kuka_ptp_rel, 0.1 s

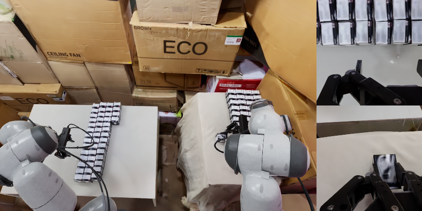R joints -150 -31 130 -131 71 105 24, 467 -308 265, 4 70 -71, 100 -5 1, 32. L joints 43 41 -2 -119 -23 144 -25, 403 603 118, -1 -34 -94, -100 3 0, 87. Camera 27 41 1381, 49 2 -87, 4 -100 0

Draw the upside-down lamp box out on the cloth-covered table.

R: PTP_REL {A1 -0.08, A2 -0.06, A3 0.03, A4 0.08, A5 -0.04, A6 -0.13, A7 -0.02}
R: GRIP(33.2)
L: GRIP(87.6)
